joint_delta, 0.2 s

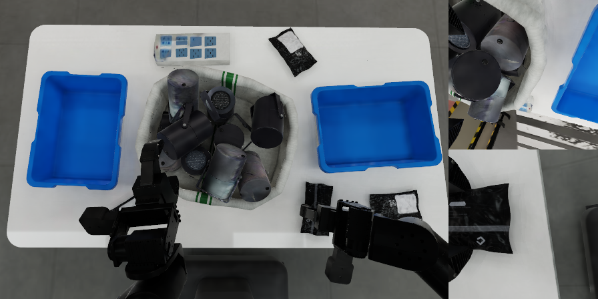R joints -9 -56 42 -108 73 -36 56, 285 -251 11, 16 4 -99, 12 99 6, 60. L joints 5 21 -44 -130 88 -56 62, 403 127 194, 74 -4 -67, 67 20 72, 94. Camera 300 8 874, 17 -1 -99, 1 -100 1

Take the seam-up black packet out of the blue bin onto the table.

R500500500500500500500467 L500500499500500499500499
